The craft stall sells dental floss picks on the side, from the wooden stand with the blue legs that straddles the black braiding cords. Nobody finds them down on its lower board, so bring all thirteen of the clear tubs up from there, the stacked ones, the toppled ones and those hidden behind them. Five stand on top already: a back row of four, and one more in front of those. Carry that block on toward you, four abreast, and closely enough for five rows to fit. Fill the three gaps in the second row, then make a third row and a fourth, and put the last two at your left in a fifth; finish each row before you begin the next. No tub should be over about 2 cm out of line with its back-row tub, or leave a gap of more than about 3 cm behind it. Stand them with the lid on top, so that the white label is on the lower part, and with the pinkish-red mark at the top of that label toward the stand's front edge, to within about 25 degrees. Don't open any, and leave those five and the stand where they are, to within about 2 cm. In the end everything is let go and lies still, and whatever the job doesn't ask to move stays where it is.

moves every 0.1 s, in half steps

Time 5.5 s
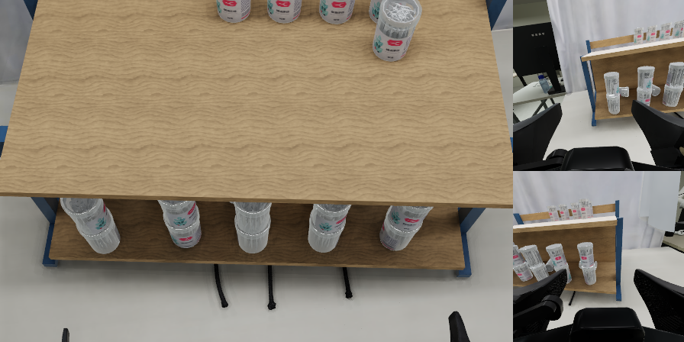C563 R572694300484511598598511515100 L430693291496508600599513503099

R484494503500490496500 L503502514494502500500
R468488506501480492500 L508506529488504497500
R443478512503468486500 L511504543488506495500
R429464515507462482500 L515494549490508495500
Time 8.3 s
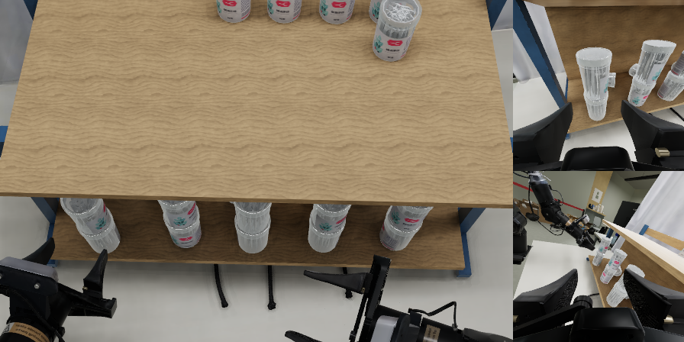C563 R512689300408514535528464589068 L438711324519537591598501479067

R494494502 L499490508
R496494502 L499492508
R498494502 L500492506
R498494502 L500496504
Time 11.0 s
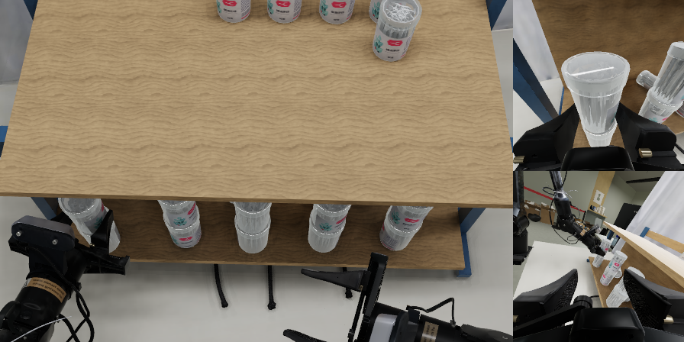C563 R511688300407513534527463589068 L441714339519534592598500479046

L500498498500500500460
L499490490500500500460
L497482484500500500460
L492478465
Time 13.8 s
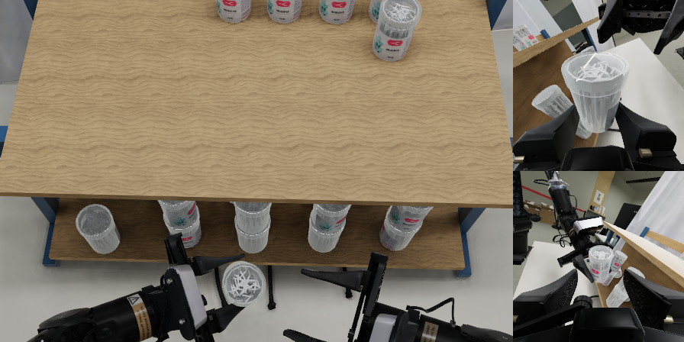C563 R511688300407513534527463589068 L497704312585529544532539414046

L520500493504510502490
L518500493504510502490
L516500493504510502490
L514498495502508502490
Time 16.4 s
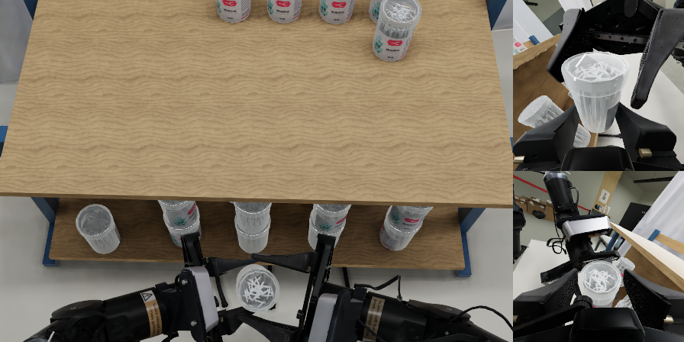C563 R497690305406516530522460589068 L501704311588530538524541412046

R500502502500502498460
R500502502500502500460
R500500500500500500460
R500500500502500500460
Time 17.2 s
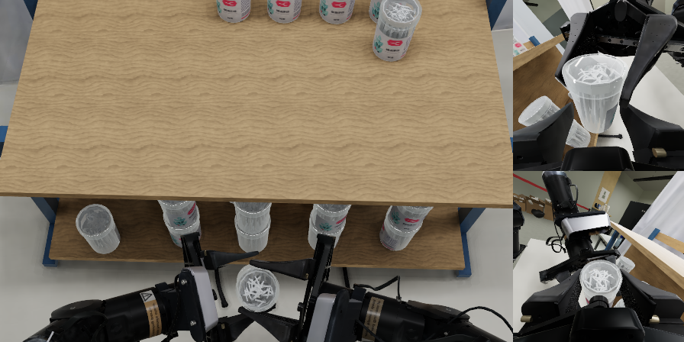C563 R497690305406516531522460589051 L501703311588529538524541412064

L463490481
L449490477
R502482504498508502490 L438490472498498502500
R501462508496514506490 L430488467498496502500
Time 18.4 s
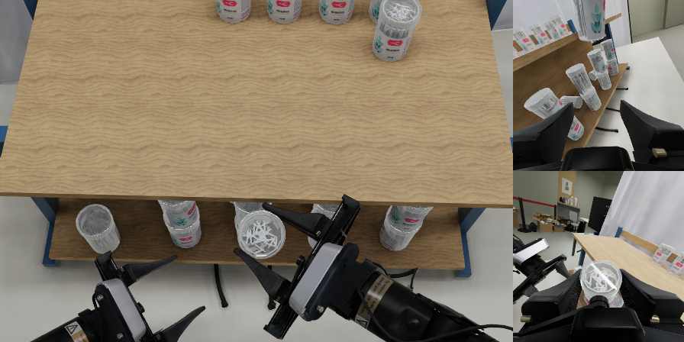C563 R499665315420515558554475580051 L477702309575528560552531420064

R518430555488526505490 L448524525488460497500
R520442565488524503490 L446524524488460497500
R519460575488524501490 L446524522488460497500
R518476583488522499490 L446524522486460497500
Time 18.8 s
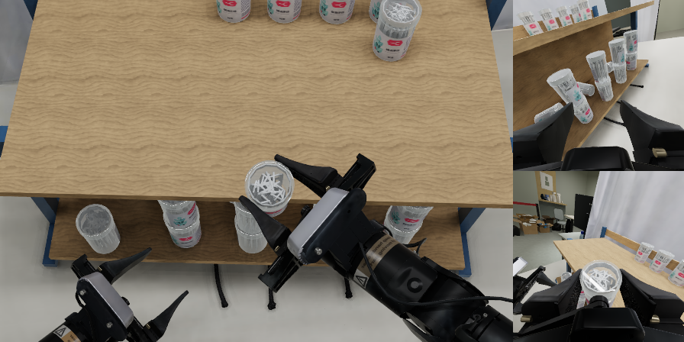C563 R501656326429518568565481574051 L469704314562530573569524432064

R518484585486522501490 L447524520486462497500
R518486587486520501490 L449524519484462497500
R520488588488518501490 L449526517484464497500
R520488586490516501490 L447526516484464497500
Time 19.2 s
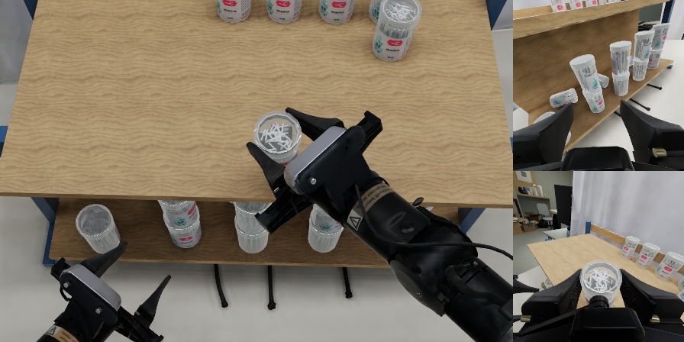C563 R503654339436524573573486567051 L463706317549532581581517444064

R520490586490514501490 L445526514484464497500
R520490584490514501490 L447528514484464497500
R520492584492512501490 L447528512482464495500
R522492584492512501490 L445528512482464495500
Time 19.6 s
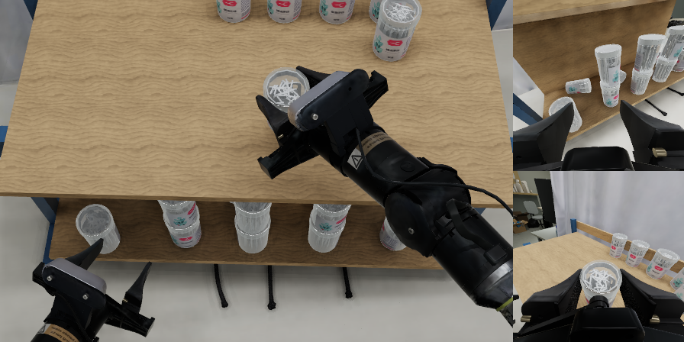C563 R506654353442528577578491562051 L455708321534536587591511459064

R522494584492510503490 L445528512480464495500
R521494578492508503490 L449524513482468495500
R516492553496506502490 L465520510486478499500
R515492545498504502490 L469520508486480499500
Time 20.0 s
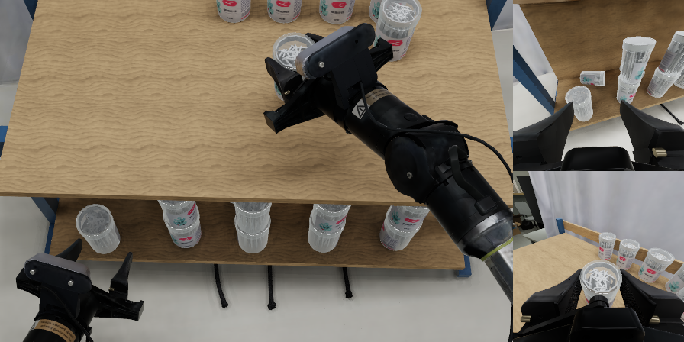C563 R509655367446532578581497558051 L447711323519542589597504477064

R513490541498504502490 L470518506486482499500
R515490539 L472518506488482497500
R512492529500504502490 L478516503490486499500
R511492523 L480516503490488499500
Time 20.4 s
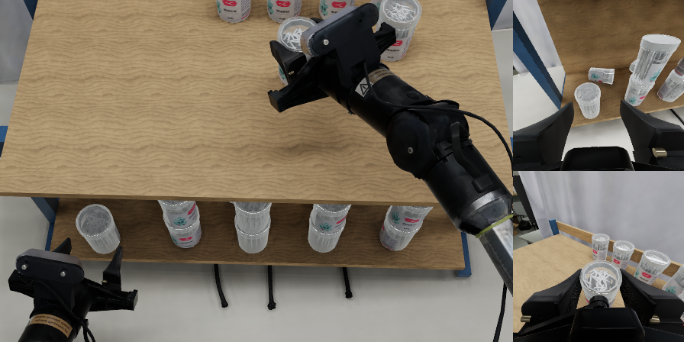C563 R510655373447533578582498557051 L443712325512545589599501486064

R511490521500502502490 L482514501490490499500
R511490521 L484514501490492499500
R511490519 L484516501490492499500
R509490515500502500490 L486514499492492499500
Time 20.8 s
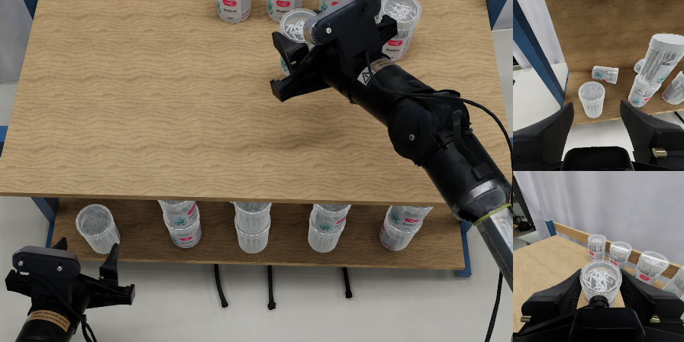C563 R511655376447533578583500556051 L442712325509547588599500490064

R509490515 L486514499492492499500
R511490517 L488512499492494501500
R511490513 L492512497492496501500
R509492509 L494512496494498502500
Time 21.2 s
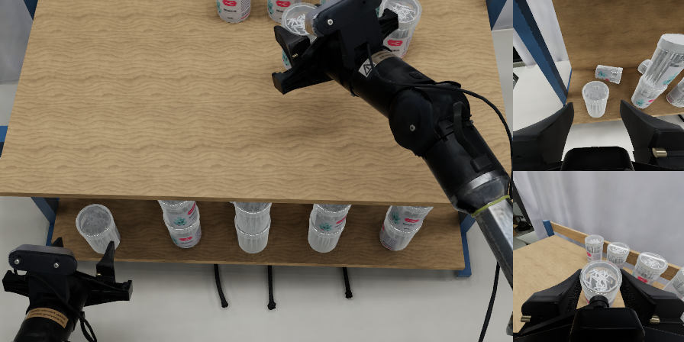C563 R511655378447534578583500556051 L440713326507548587600499493064

R508490503 L496512496
R506490500 L498510496
R506490500 L498510496
R506490500 L498508496
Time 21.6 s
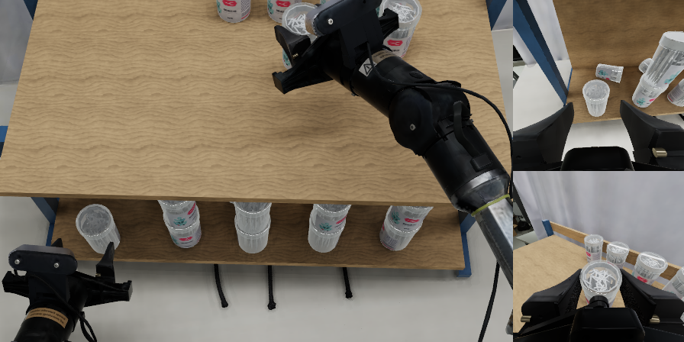C563 R512655378447534578583500556051 L440713326506549587600499493064

R506490500 L498506496
R504490500 L498504498
R502492500
R502494498
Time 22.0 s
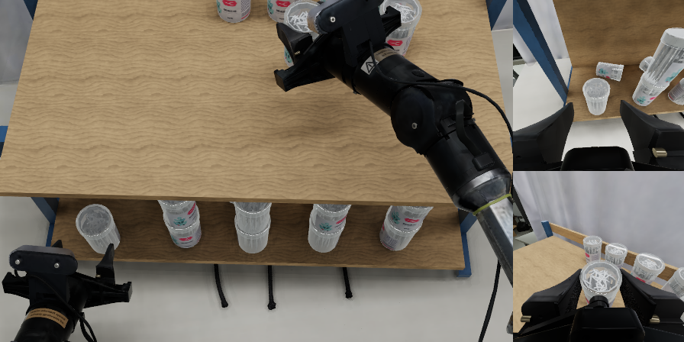C563 R512655378448533578583500556051 L440714325506550586600499493064

R500496498
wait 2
R493502510 L501508514
R488506523500498502490 L502516528
R479516539 L503520546
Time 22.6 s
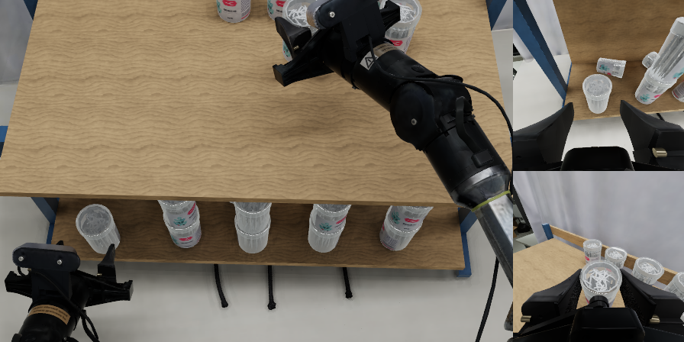C563 R511653380447531579583499556051 L440718327505553585600500494064

R473532548 L504516560506500500500
R473538544496498500490 L506512559508500499500
R476538536 L505506550508500499500
R482534525 L505502538508500499500
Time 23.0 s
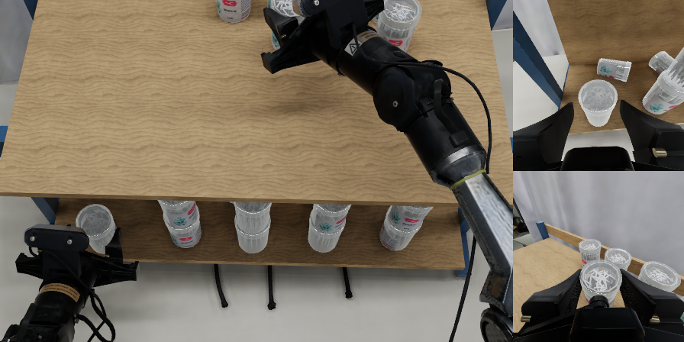C563 R508657387447532578582500557051 L440722335505553585600500494064

R485530517 L504500530506502498500
R489522509 L503494520506502498500
R492514505 L503490514506500498500
R494508504 L503488508506500500500
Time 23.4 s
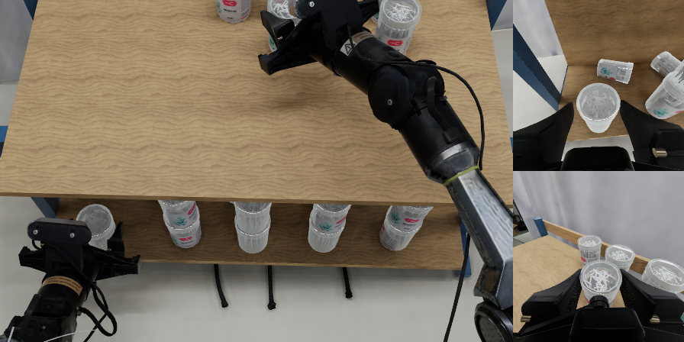C563 R507660388446533577582500557051 L440723337505553585600500494064

R494508504 L503488508506500500500
R494508504 L501488508506500498500
R494508504 L501488508506500498500
R496508504 L502492506504500500460
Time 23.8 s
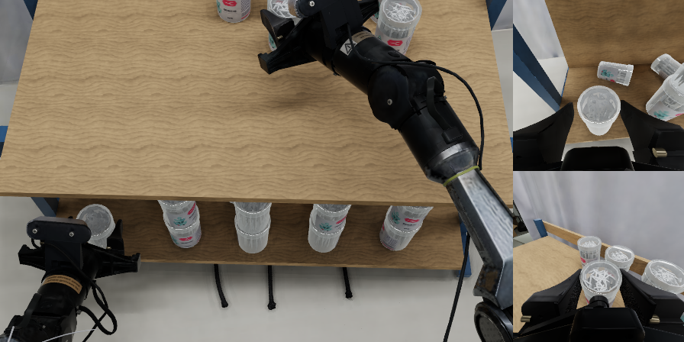C563 R507660388446533578582500557051 L440722338505551586600500494057

R498508504 L504496504502500500460
R498506500498500500514 L502496500502500500460
R500504498498500500510 L500496500502500500460
R505496490500500500507 L500486494500500500460
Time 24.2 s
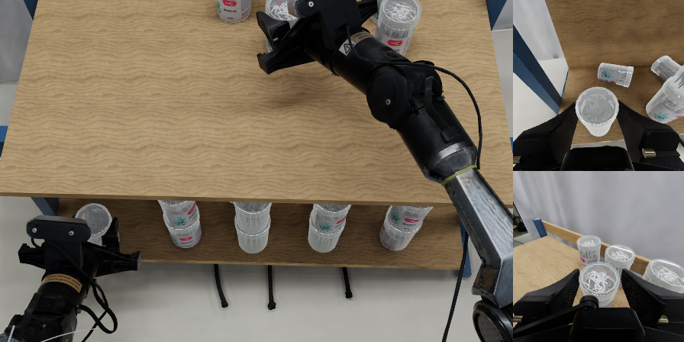C563 R507661388446533578582500557061 L440721338505550586600500494050

R511494483 L501478488
R522484469 L500470470
R529472458 L499468456
R536464444502498498500 L502468438500504502490
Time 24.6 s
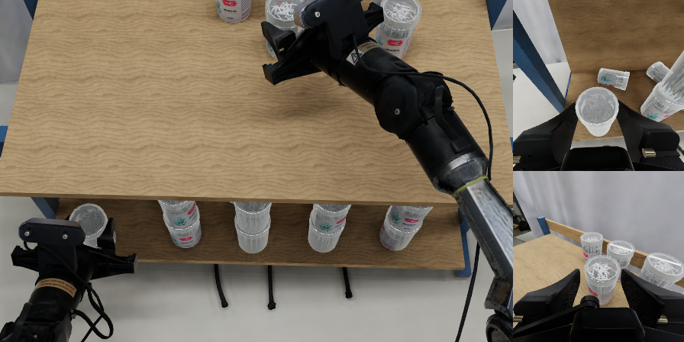C563 R509659383446534577582500557061 L440715335505548587600500494050

R542464439 L505468426500506504490
R535472432509500491500 L519468431507516513490
R525482426513498485500 L532470440513526521490
R513492423519496479500 L543474455518532525490
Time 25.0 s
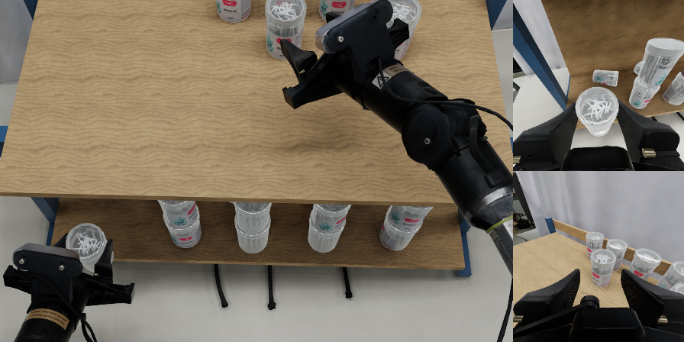C563 R514655372447532578582495557061 L443709325510544589599506486050

R503498422524494474500 L548474465522534530490
R495502422528492474500 L552472473526534530490
R493504423532490472500 L552470477528534530490
R493506423534488472507 L551472479528534530490
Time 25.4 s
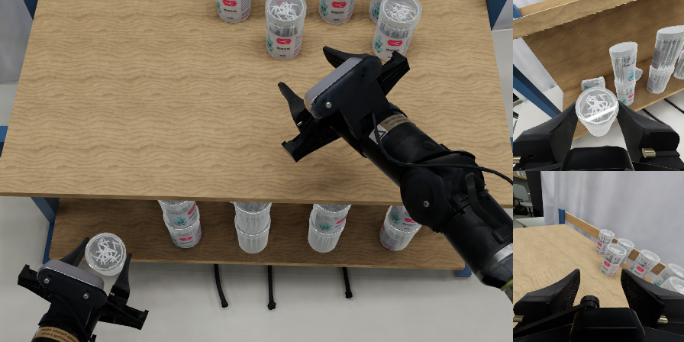C563 R513657359447528580576475559062 L451706321521535591592525470050

R493508423536486472507 L553472480528536530490
R493510425536484474500 L555474480528536530490
R493510427538482474500 L557474480528536530490
R495512429536480476500 L557474480530534528490
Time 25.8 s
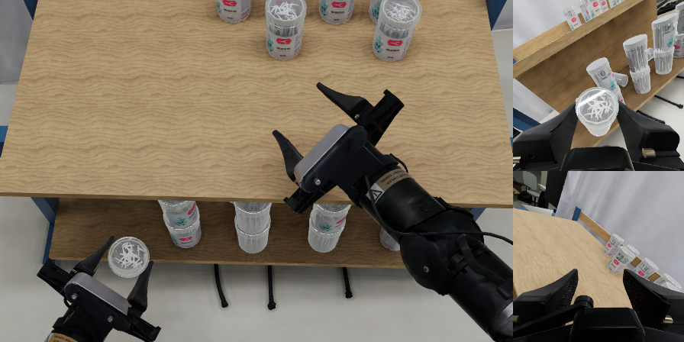C563 R512660347444521580566452559067 L459701319534525591579544458050

R493512429536478478500 L556476478530534528490
R493514429534476478500 L556480478528534528490
R493516431533476480500 L558484478528534530490
R494520435533476480500 L558486476528534530490
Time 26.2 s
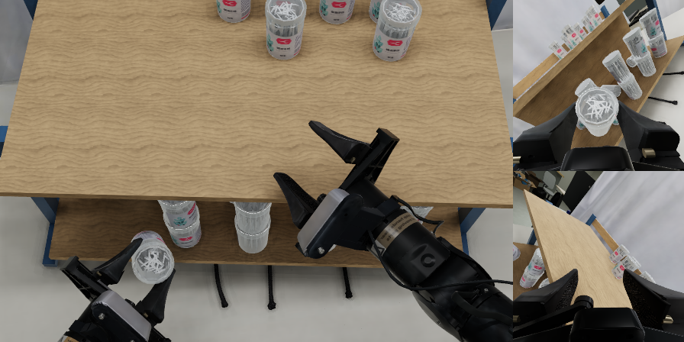C563 R511663336436514575550434555067 L468698316548517586562562453050

R494522437531476480500 L558484476528532530490
R494526441532476478500 L558482474530532528490
R494530445534476478500 L558480474530532528490
R495534450534476478500 L558480474530534526490
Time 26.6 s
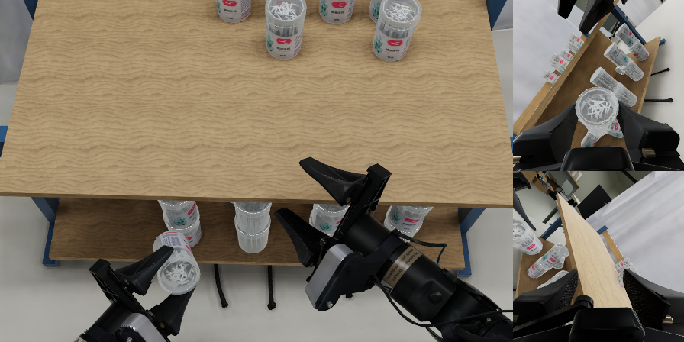C563 R509668326427509567534420549067 L477695312560513579543578455050

R497536452534476478500 L558480472530534526490
R501536454532476478500 L558482472532534526490
R501538456532476476500 L556482470532532526490
R501540456532474476500 L556482470532532526490
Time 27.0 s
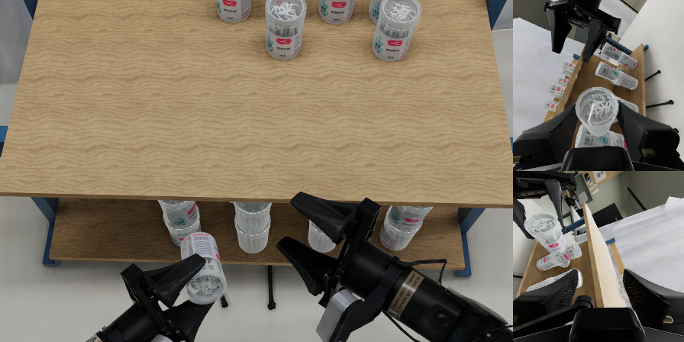C563 R509675319419508557517409537067 L486692308572510568523590463050

R503542456532474476500 L556484470532532526490
R503542458530476478500 L552486469530532524490
R502542464525478480500 L546490473527528522490
R502536472519482483500 L538492476521522517490
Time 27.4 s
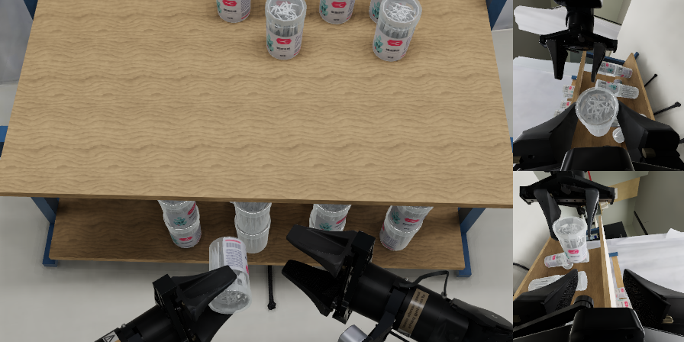C563 R509680312412508547503402522067 L493690304582509557506597476050

R503534480513486485500 L531494480517518513490
R503532484511488487500 L525496486515514511490
R503530486509490489500 L521500489511512511490
R503528488507492490500 L517500489509510509490
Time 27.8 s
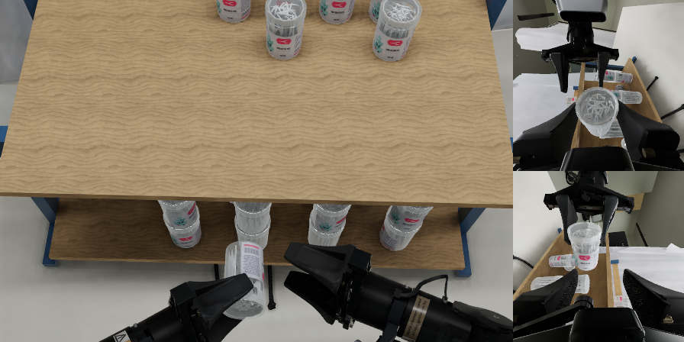C563 R509683308409509541496401514067 L497689302586509551499599484050

R503526490505492490500 L517500489509510509490
R505526490505494490500 L517500489509510511490
R505528490505494490500 L517500491509510511490
R505524492503496492500 L512502495507506509490
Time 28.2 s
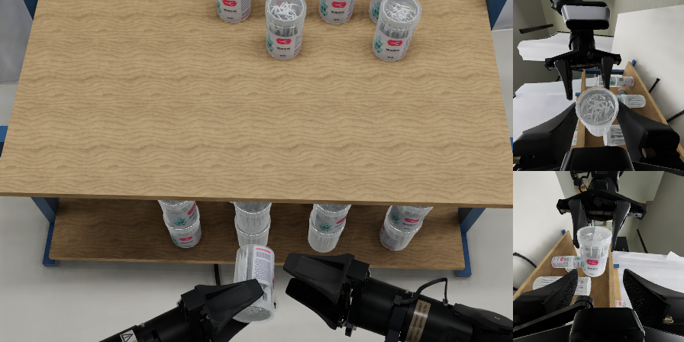C563 R509685306408510537492401509067 L500688301588510546495599489050

R502518498500498494500 L506506496504504506490
R502514500 L502506500
R504514502 L500506500
R504514502 L500504502
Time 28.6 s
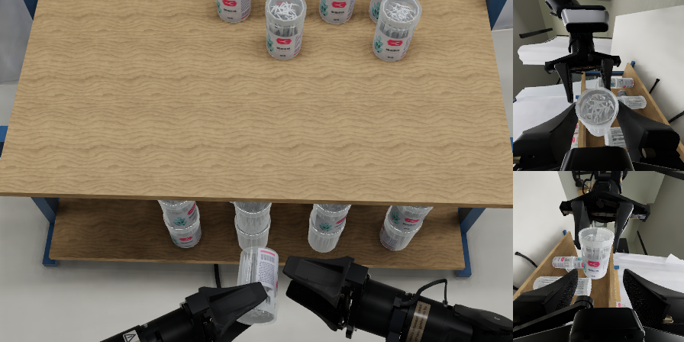C563 R509685306408511537491401508067 L501688300589510545493599491050

R504512502 L500504502
R502510502 L498504502
R502508502 L498504502
R502506502
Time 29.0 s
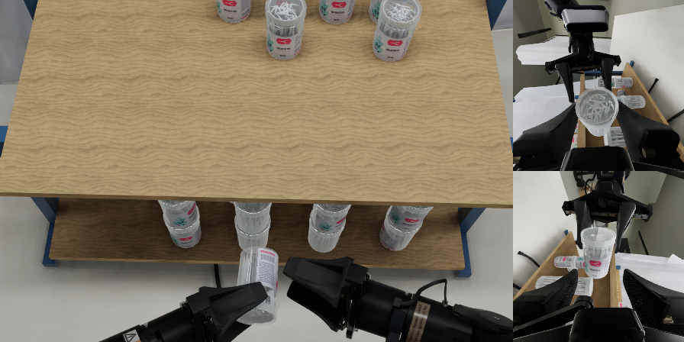C563 R509686306408512536490401509067 L501688300589511545492599491050

R502504502
hold
hold
R486506505498500502500
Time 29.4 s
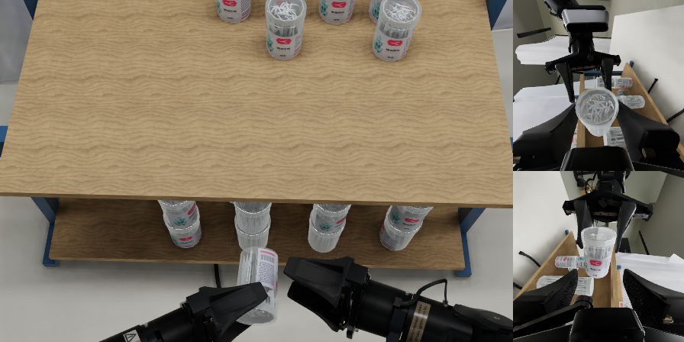C563 R509686306408512536490401509067 L501688300589511545492599490050

R473510510496500506500
R457508517497500508500
R448498523499502508500
R449488521503502508500
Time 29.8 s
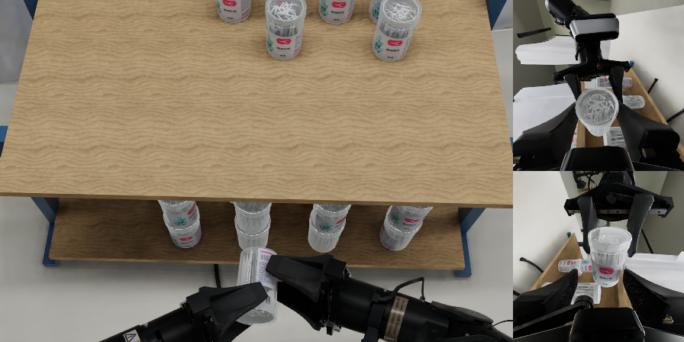C563 R503691308408513536491401514067 L501688300589511545492599490050

R457484519506502506500
R467486518506502504500
R473488516
R481490511
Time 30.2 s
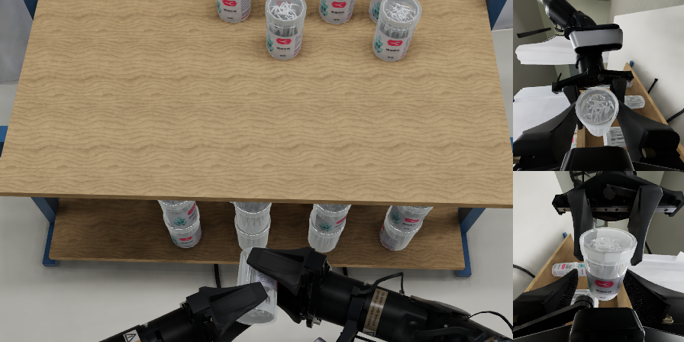C563 R498691310407511536493401513067 L501688300589511545492599490050

R489490507
R494490506
R496488506
R496488506
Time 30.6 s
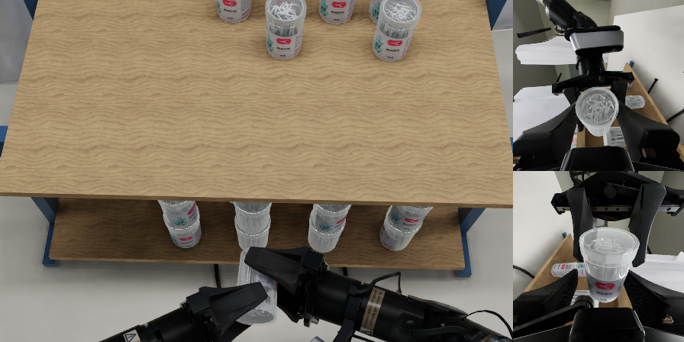C563 R498691310408511536493401513067 L501688300589511545492599490050

R496488504
R496490504502500500460
R496494502502500500460
R498496500500500500460
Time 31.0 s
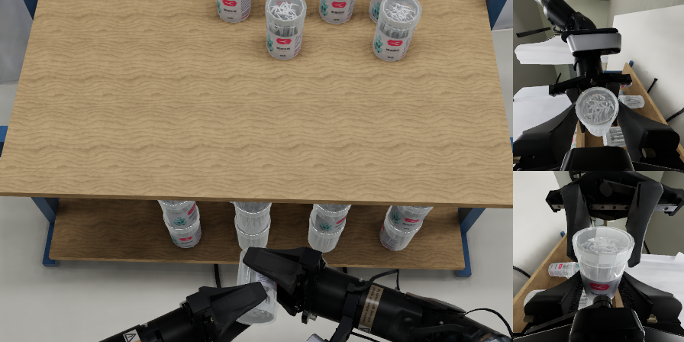C563 R497690311408510537494401512048 L501689300588512545492599490050

R500498498500500500460
R500498500500500500460 L498498498500500500515
R500498498500500500460 L498498498500500500515
L488498493500500500512
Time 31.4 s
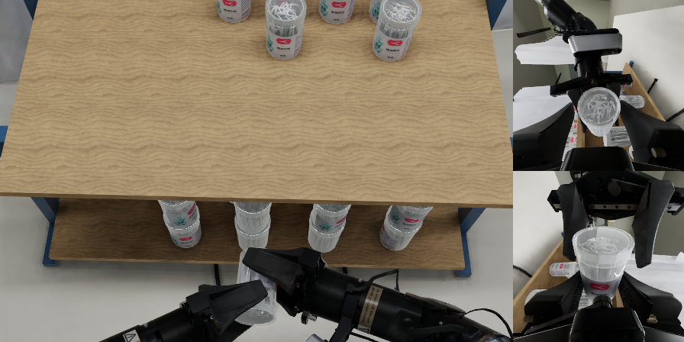C563 R497690311408511537493401512048 L501688300589511545492599490063

R500496500 L481498489
R500494500 L465500482
R500494500 L454504475
R506482506494504506490 L440504466
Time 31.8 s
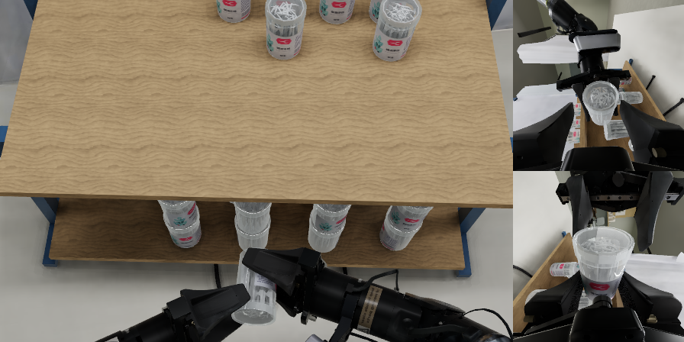C563 R497690311408511537493401513048 L494687298588511546492599491063

R511470513485510511490 L431502459494500498500
R517454519475518514490 L451506477485494489500
R522446528467524518490 L476512494475490478500
R526442532463526520490 L497514516470484472500
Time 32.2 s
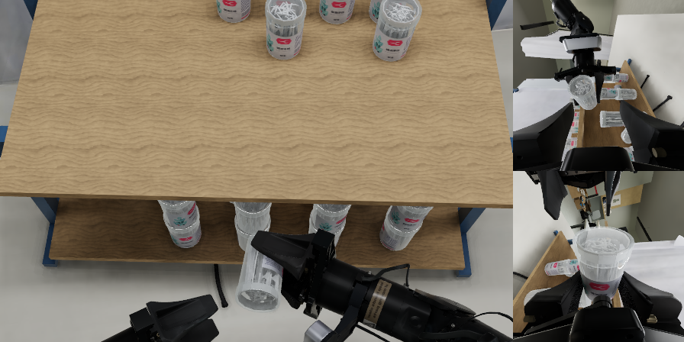C563 R500682314411509545503403525048 L487687295587509549499599485063

R526442534461526519490 L508512531466480468500
R526446534461526519490 L515514541466476468500
R528448536461528519490 L519518545466474470500
R528452538460528521490 L519522545466472472500
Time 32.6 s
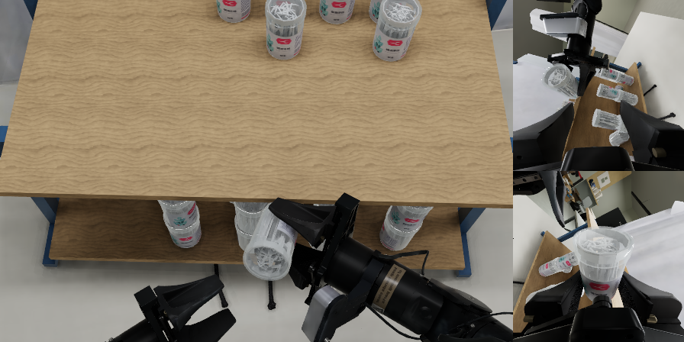C563 R504673320418510556518412543048 L491688301582503557519593467063

R527454540460528521490 L519524545466472474500
R527460544461528519490 L521522546468472474500
R529466550461530519490 L525518548470470472500
R528474554463530518490 L525514546472470472500
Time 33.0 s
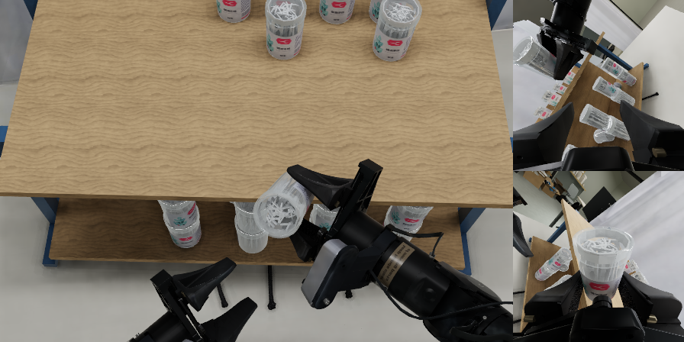C563 R508666327427514566536426556048 L496693307573504568537581455063

R530480558465532516490 L525512544472468472500
R530488564465532516490 L525514540472468472500
R528496568463534514490 L528516538474468472500
R527502570463536514490 L526516538474468472500
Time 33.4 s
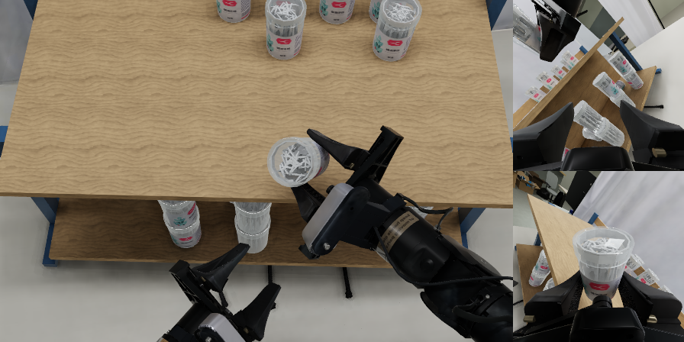C563 R512661337438521576554442561048 L502695313562506579556567451063

R527504570465536514490 L526516536474468472500
R527508570469538516490 L526518534474466472500
R527510570471538518490 L528520532474466472500
R527512572475540518490 L526520530474466472500
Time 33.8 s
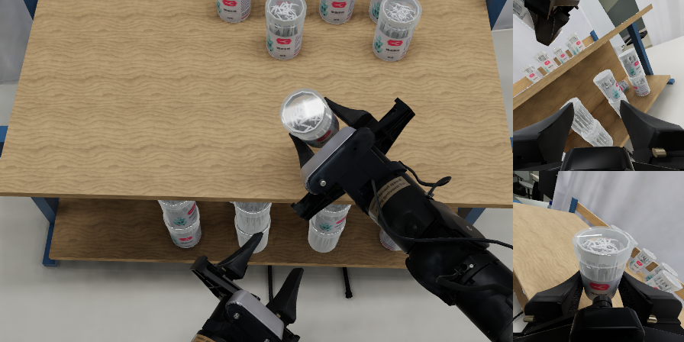C563 R515661346450528582570458558048 L507697318550509586572552453063

R529512572479542517490 L526520528474466472500
R529514572481544519490 L528522524474468472500
R527514570483544521490 L529526522474468474500
R527516570487542521490 L531530518472468474500
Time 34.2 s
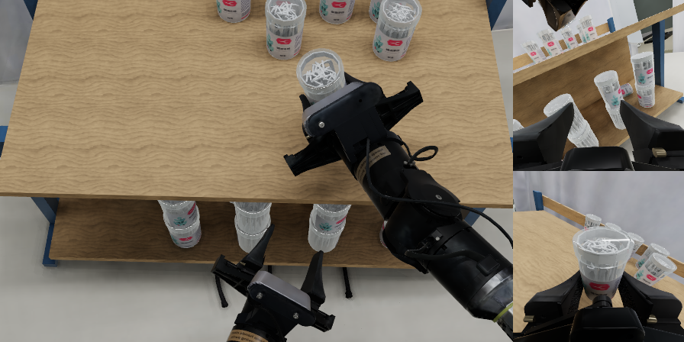C563 R520662359468533589588475541048 L513699323532514593589530465063

R528516568489542521490 L533532516472470474500
R526518564493540522490 L533532512471472478500
R524516558495538520490 L530530508475476480500
R521514546497530514490 L524526506479482487500
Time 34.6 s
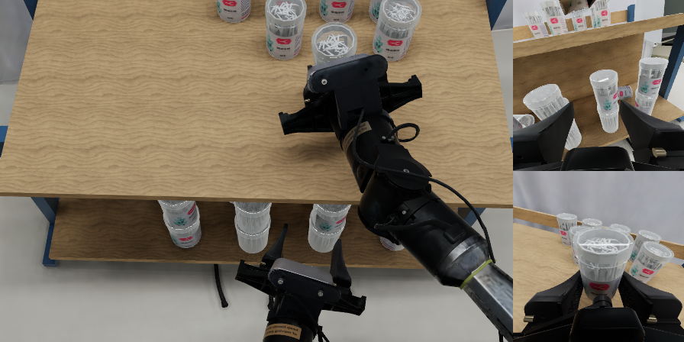C563 R523664369483534592597490522048 L518702326520523595597512477063

R518512537499526510490 L520524503483486489500
R516510533499522508490 L518522501485488491500
R514510529500518506490 L518520499486490493500
R514508523500516504490 L516518499488492495500
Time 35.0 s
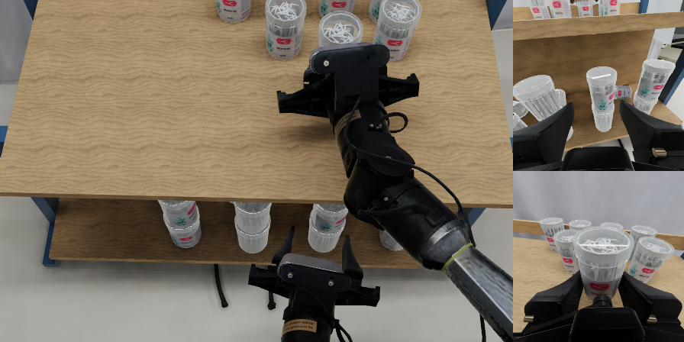C563 R524666374490534593599498511048 L521704327514529595599503485063

R513508521500514502490 L514516499490494495500
R513508521500514502490 L512516499490494495500
R513508521502514502490 L514516499490494495500
R511506515502510498490 L510514499494496500500
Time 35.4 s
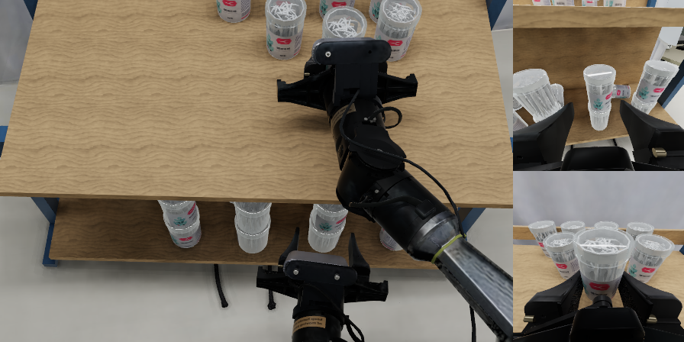C563 R525666376494534594600502506048 L523705327511532594599499489063

R509504513502508496490 L508512497
R509504511500506496490 L504510496496500502500
R507502509500504496490 L502508496
R508504505500504496490 L502508498
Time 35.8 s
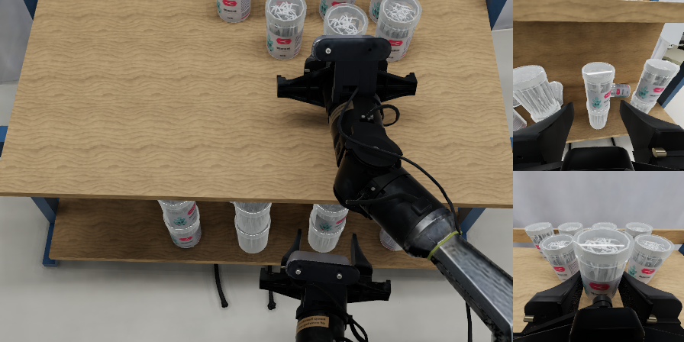C563 R525666377496534594600503503048 L523706327510533594600497491064

R506504504500504494490 L502506498
R508506505500504494490 L502506498
R506506504500502494490 L502504498
R506504502 L502504498
